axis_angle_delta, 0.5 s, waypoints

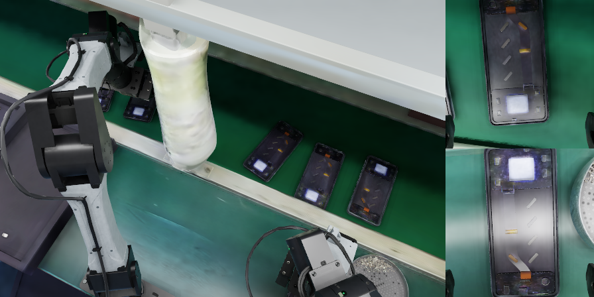R 178 -110 77, 35 0 -94, -2 -100 0, 98. L 419 457 93, 36 5 -93, 17 -99 1, 98. Camera -17 3 825, 45 21 -87, 42 -91 0

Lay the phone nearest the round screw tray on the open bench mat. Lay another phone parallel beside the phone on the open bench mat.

right position: -0.5 -0.4 -0.3; rotation: -0.67 0.67 -0.31 1.5
left position: 1.8 0.8 -2.1; rotation: -0.15 0.65 0.75 3.3
